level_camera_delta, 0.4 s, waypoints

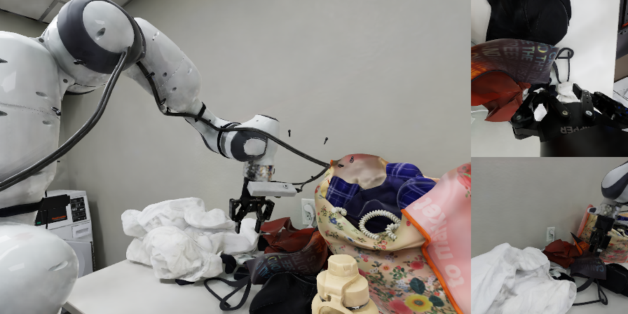R 17 232 788, -24 96 17, -91 -16 -38, 63. Camera 427, 0 1 100, 100 8 0

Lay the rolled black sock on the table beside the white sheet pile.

R456566643505472504501
